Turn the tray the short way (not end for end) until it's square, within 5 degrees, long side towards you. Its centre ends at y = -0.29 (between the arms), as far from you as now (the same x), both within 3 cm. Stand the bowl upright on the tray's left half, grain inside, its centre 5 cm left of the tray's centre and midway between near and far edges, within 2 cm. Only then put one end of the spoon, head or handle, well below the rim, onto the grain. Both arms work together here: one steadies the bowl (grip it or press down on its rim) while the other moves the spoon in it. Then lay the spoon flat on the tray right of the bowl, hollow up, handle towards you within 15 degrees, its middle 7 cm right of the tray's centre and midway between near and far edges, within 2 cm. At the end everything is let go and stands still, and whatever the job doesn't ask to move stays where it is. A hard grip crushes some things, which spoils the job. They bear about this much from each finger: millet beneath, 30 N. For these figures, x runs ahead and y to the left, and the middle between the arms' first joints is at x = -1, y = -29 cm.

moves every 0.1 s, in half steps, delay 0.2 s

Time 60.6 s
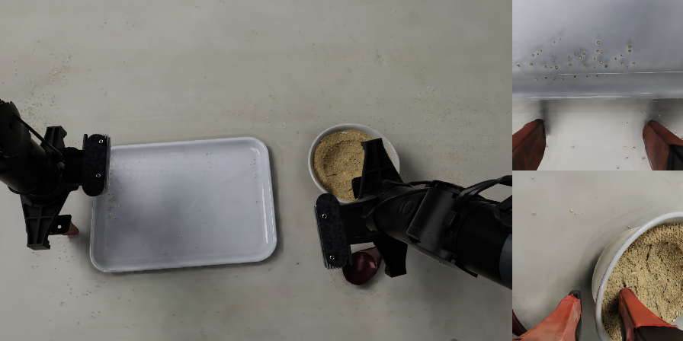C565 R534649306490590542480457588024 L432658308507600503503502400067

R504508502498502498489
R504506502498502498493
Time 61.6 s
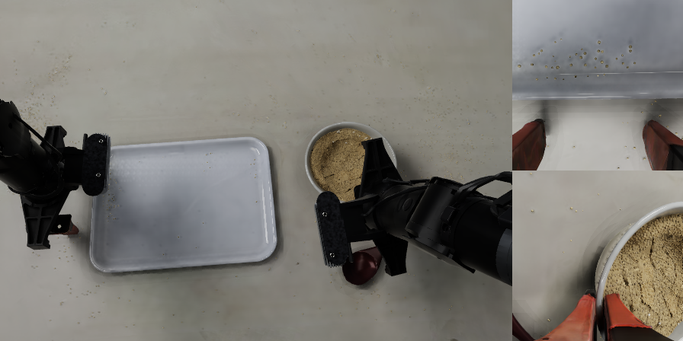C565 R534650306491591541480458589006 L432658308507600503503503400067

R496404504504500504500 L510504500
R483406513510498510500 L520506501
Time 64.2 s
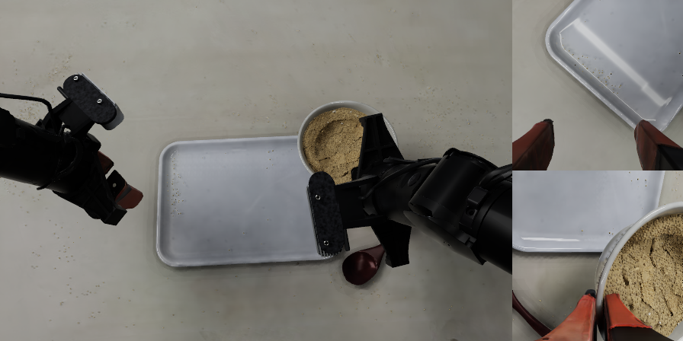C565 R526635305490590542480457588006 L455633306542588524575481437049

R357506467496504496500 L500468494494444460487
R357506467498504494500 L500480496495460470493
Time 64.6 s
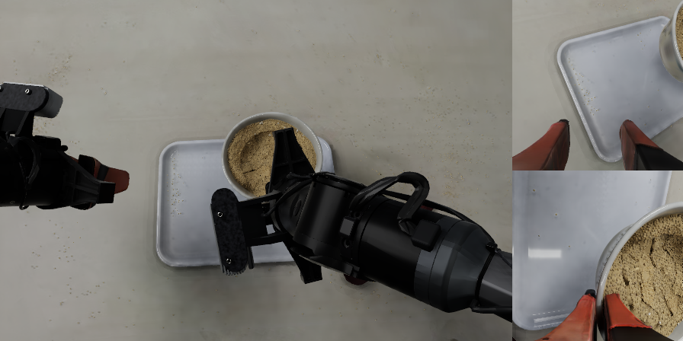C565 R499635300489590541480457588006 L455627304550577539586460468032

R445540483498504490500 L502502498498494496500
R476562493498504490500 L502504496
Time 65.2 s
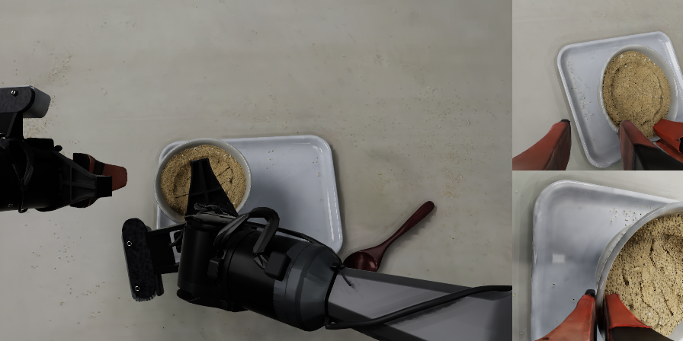C565 R484645296490591541481458589006 L455626304551576541586457472032

R514530501500500494500
R514518501500500492500
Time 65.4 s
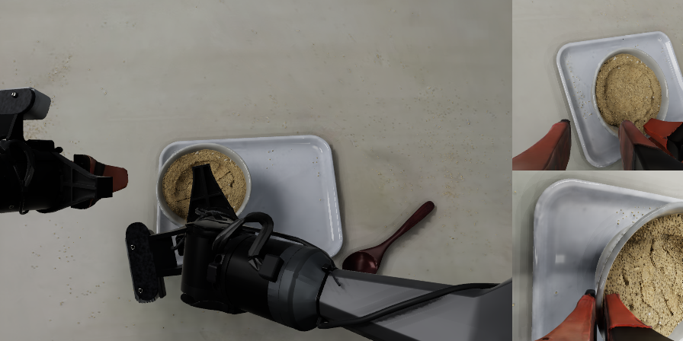C565 R484648296490591541481458589006 L455626304551576541586457473032

R516512501500500492500
R516510501500500492500
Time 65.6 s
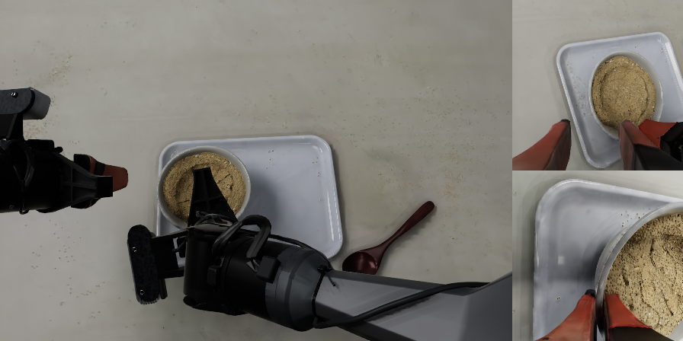C565 R484649296490591541481458589006 L455626304551576541586457473032

R514510501500500492500
R516510501500500492500
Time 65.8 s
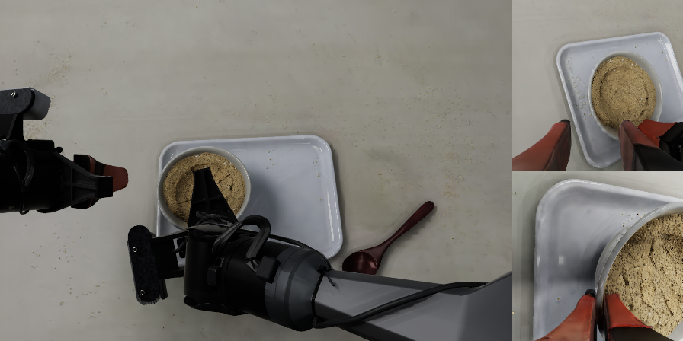C565 R484649296490591541481458589006 L455626304551576541586457473032

R514508499500502492500
R514506499500502494500
R512506499
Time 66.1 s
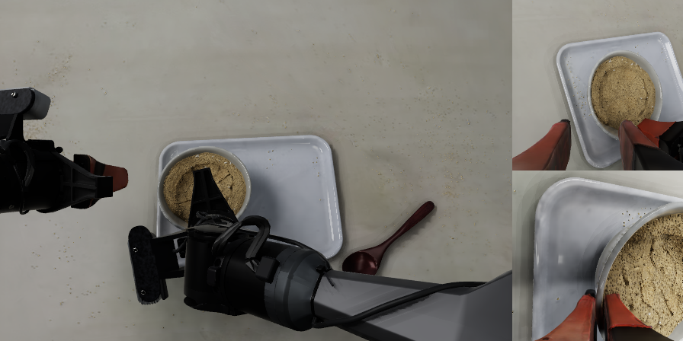C565 R484649296490591541480458588006 L455626304551576541586457473032

R510506498
R508506498
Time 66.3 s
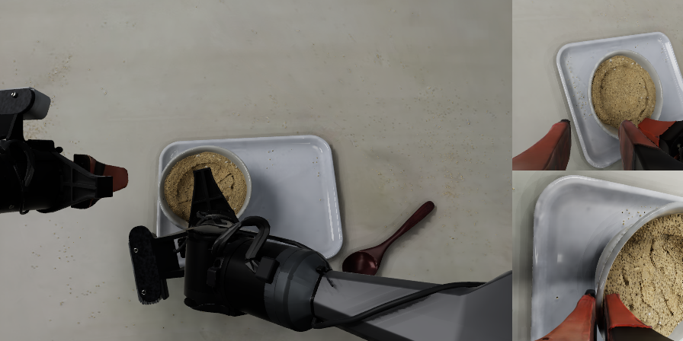C565 R484649296491590542480457588006 L455626304551576541586457473032

R506504498
R506504498
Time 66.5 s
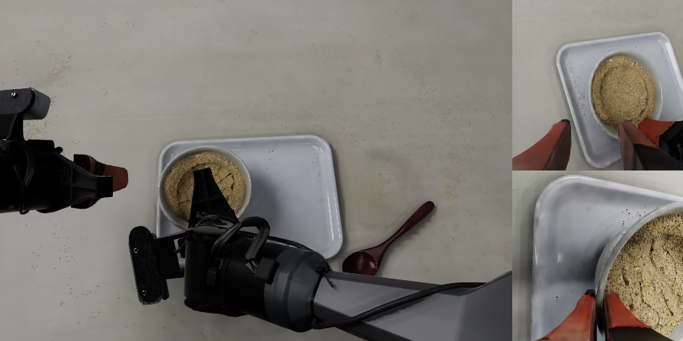C565 R484649296491590542480457588006 L455626304551576541586457473032

R506504498
R506504498
R506504498
R504504498
R504504498
R504504498
R504502500
R504504500
R504502500
R504502500
R504502500
R504502500
R502502500500500498525
R502500500500500498525
R500488494500500500517
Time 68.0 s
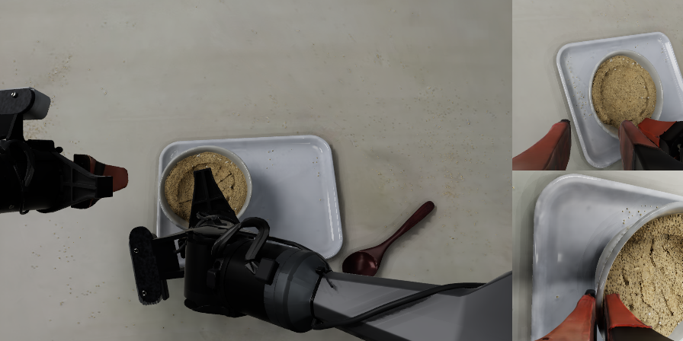C565 R485649296492590542480457588016 L455626304551576541586457473032

R494474490500498504505
R499448476
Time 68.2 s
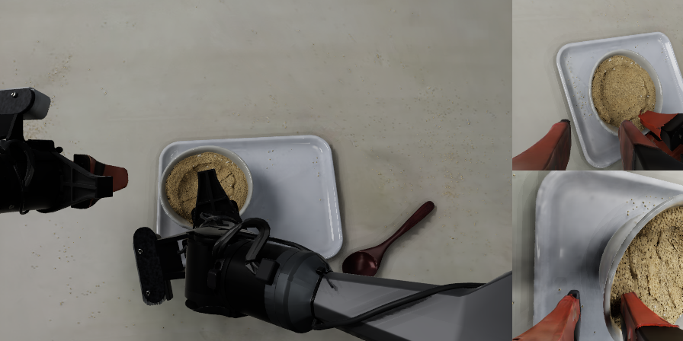C565 R486650296494591542480458588031 L455626304551576541586457473032

R504426462498496502500
R526434465492490496500
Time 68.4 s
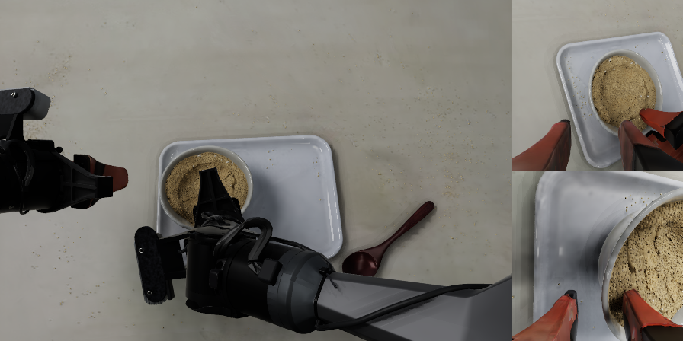C565 R487647296494591542480458588033 L455626304551576541586457473032

R547452474487482489500
R585482490479474481500
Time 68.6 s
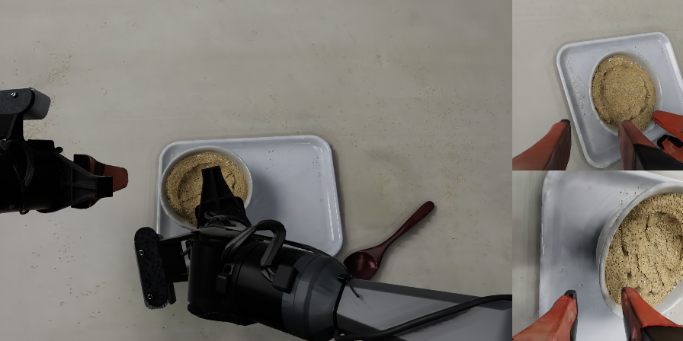C565 R489641293495591541478459589033 L455626304551576541586457473032

R616506502471468475500
R638518509463466478500
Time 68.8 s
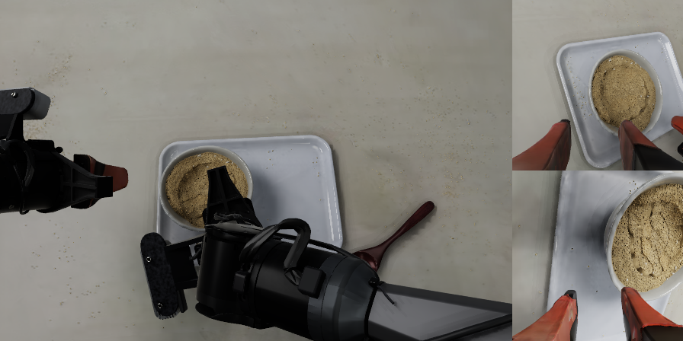C565 R495638291497593536470465589033 L455626304551576541586457473032

R644520509459466484500
R644520511460472496500
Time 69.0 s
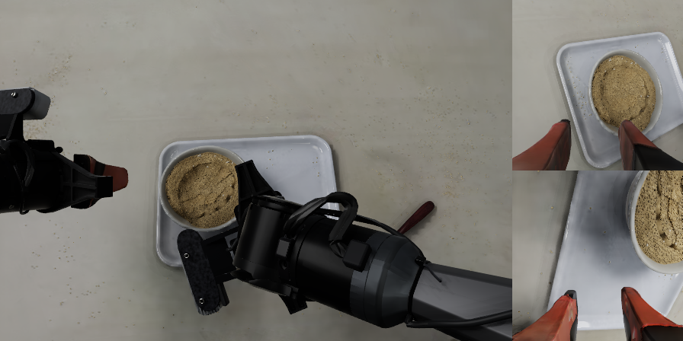C565 R508640292503596526460477589033 L455626304551576541586457473032

R642520511460476506500
R624518510467484514500
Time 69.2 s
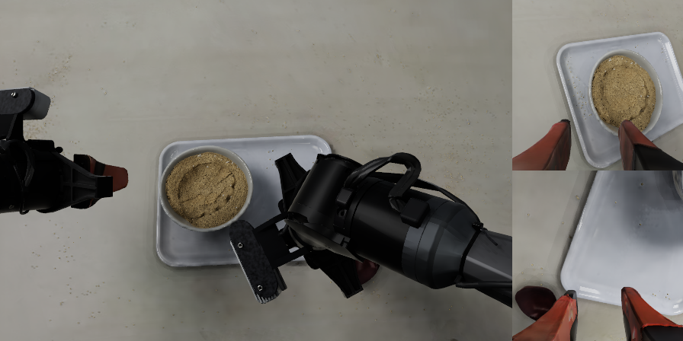C565 R522642294506599514452490587033 L455626304551576541586457473032

R608514509473490519500
R572508509483496519500
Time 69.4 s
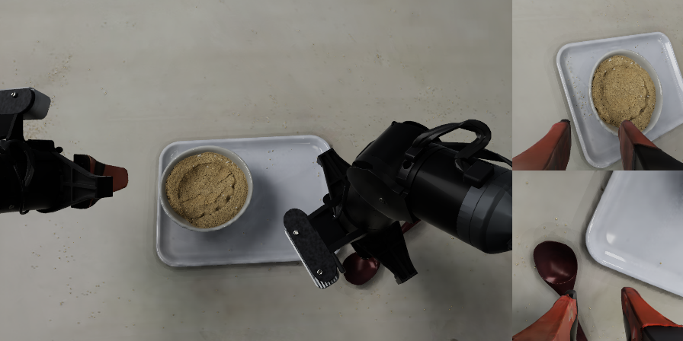C565 R535644295503600502449500586033 L455626304551576541586457473032

R546504508489498515500
R518500507498498510500
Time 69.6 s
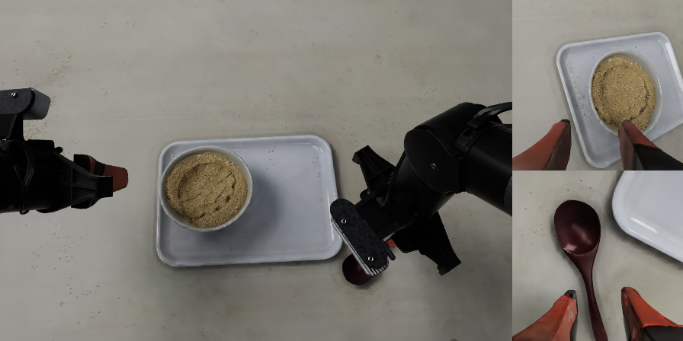C565 R543645295499600495448503585033 L455626304551576541586457473032

R502498506500500506500
R496496504
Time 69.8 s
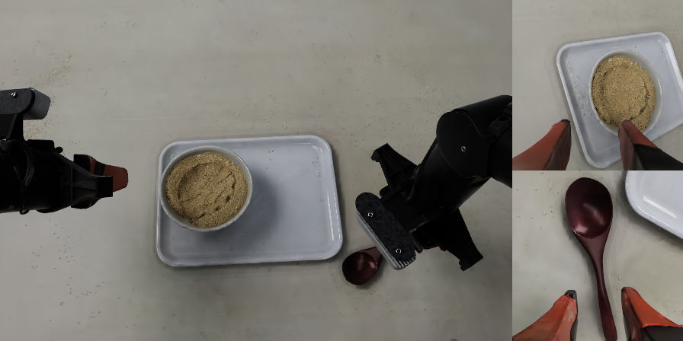C565 R546645295496600493447504585033 L455626304551576541586457473032

R494496506
R494496506
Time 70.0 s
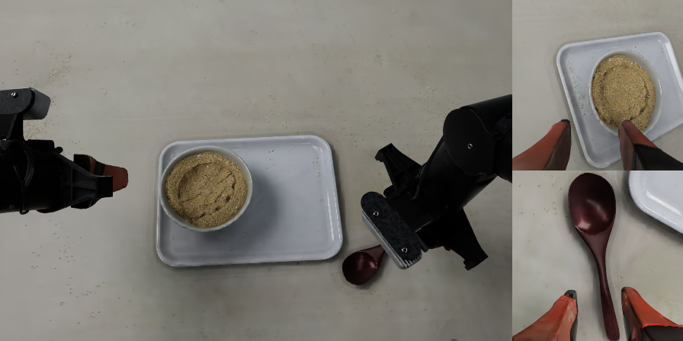C565 R546645295496600493447504585033 L455626304551576541586457473032

R492496506
R494496506
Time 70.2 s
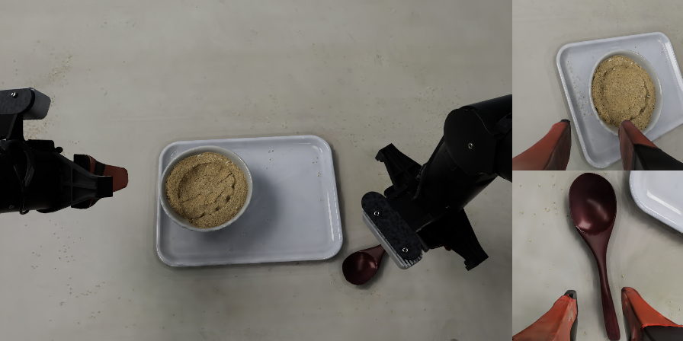C565 R546645295496600493447504585033 L455626304551576541586457473032

R496496506
R496496506
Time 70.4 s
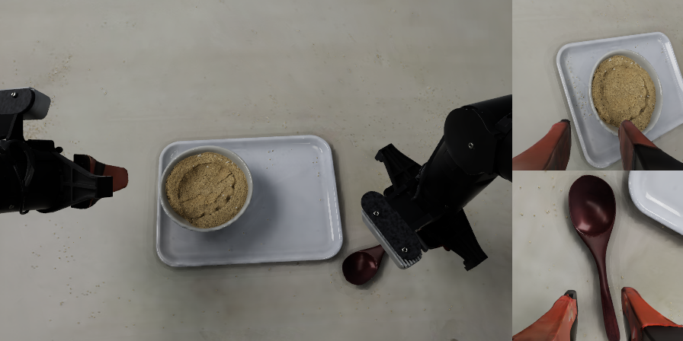C565 R546645295495600493448504585033 L455626304551576541586457473032

R498498506
R498498506
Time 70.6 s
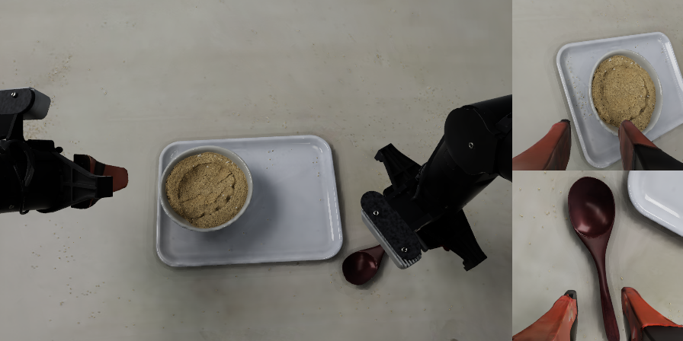C565 R545645295495600493448504585033 L455626304551576541586457473032

R498498506
R498498506
R500498504
hold
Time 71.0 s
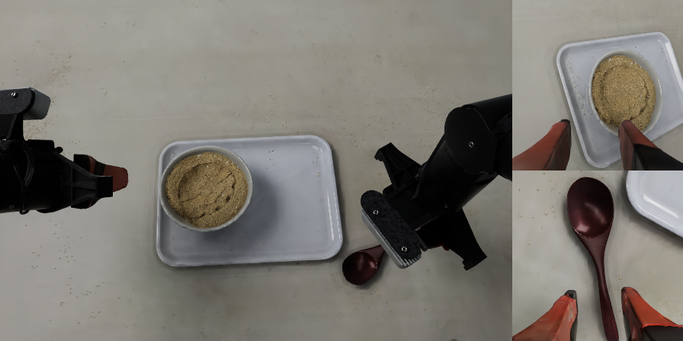C565 R545645295495600493448503585033 L455626304551576541586457473032

hold
hold
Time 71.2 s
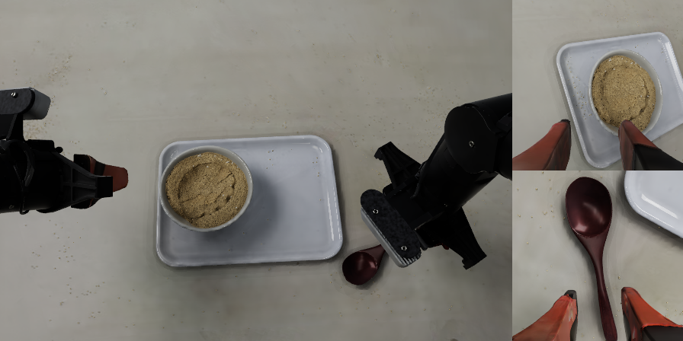C565 R545645296495600493448503585033 L455626304551576541586457473032

R500510502 L506508504
R500518502 L510516508
R500544502 L523538519
R502568498 L535558528
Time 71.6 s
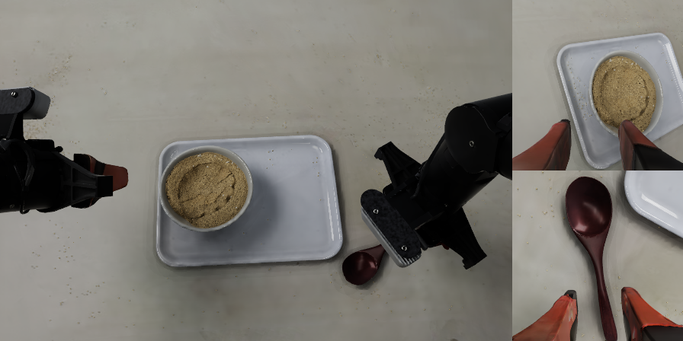C565 R545645296494600494447502585033 L455627305551576542586457474032

R504580494 L546576536500504500500
R504576492 L552586545
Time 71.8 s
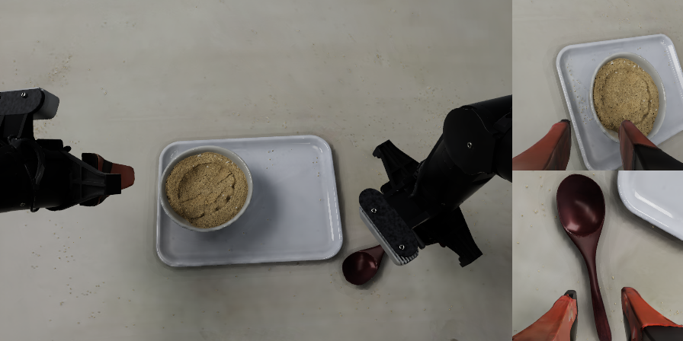C565 R545649297494600495447501585033 L458631307551576541586456474032

R504560490 L546576540
R504546490 L540562534
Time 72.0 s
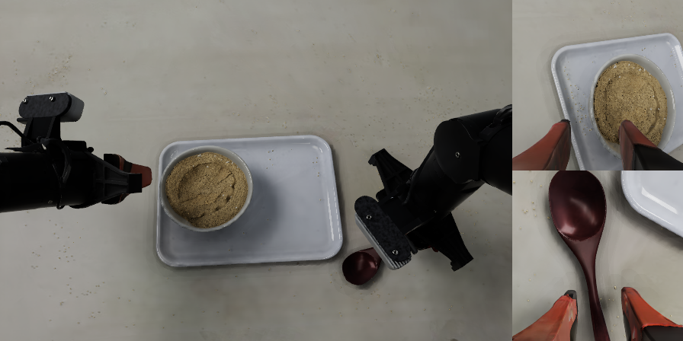C565 R545654297494600495447501585033 L462639310551576540586456474032

R505530488 L529538525
R505520488 L523522521
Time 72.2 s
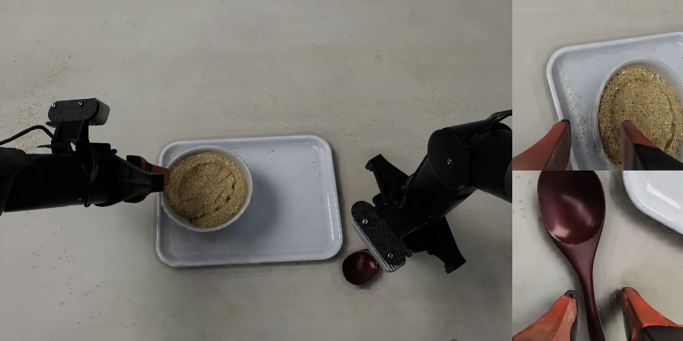C565 R545658298494600496448500585033 L465645313551576540586456474032

R505516486496500498493 L515506517504502500493
R505514486496500498493 L509498512504502500493
